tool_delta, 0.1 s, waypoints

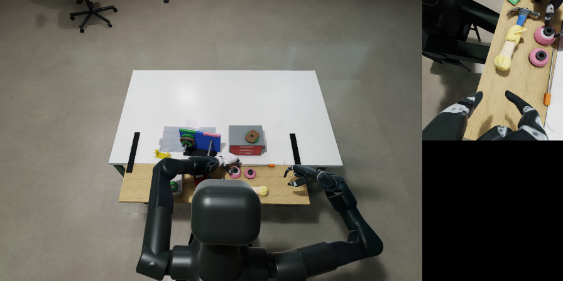R 339 1082 461, -48 86 -15, -25 3 97, 32, tips 8 91 174, 9 142 189, -5 90 119, -23 94 124, -42 95 121. L 112 1214 582, 25 94 -22, 65 1 76, 37, tips -14 108 165, -14 168 173, 1 110 113, 22 112 112, 38 116 113. Camera 1257, -1 85 53, 100 1 0

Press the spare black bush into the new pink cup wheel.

R500500500499500500506t500501500i500499500l500500500 L502500499500500500507l500500500
